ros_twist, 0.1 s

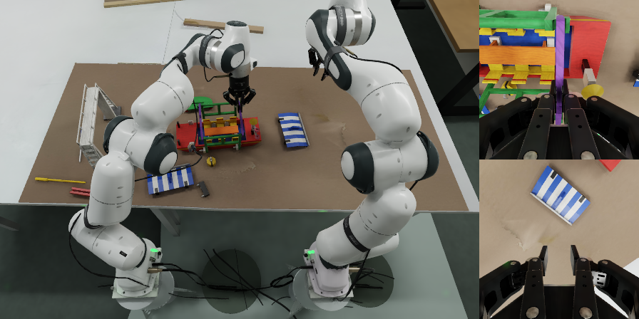R 591 -319 317, -1 0 -100, 68 74 -1, 33. L 537 -20 171, -26 -4 -96, 15 -99 0, 8. Camera -189 -7 1126, 46 -1 -89, 0 -100 2

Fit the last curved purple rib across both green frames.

right_twist: {linear: {x: 0.000, y: 0.000, z: 0.000}, angular: {x: 0.00, y: 0.00, z: 0.00}}
right_gripper: {position: 0.032}
left_twist: {linear: {x: 0.000, y: 0.000, z: 0.000}, angular: {x: 0.00, y: 0.00, z: 0.00}}
left_gripper: {position: 0.000}
